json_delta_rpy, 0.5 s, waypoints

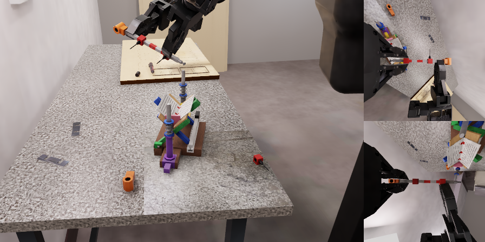R 549 -97 303, 41 88 -25, -19 35 92, 10. L 421 -38 272, 41 -42 -81, -40 -88 25, 20. Camera 242 755 499, 16 -86 -48, -98 -18 0

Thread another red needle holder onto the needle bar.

{"right": {"position": {"x": 0.5, "y": -0.1, "z": 0.6}, "rotation": {"roll": 0.2, "pitch": 0.0, "yaw": 0.1}, "grip": 0.00}, "left": {"position": {"x": 31.4, "y": -11.6, "z": 11.8}, "rotation": {"roll": 0.0, "pitch": -0.3, "yaw": 0.1}, "grip": 0.00}}
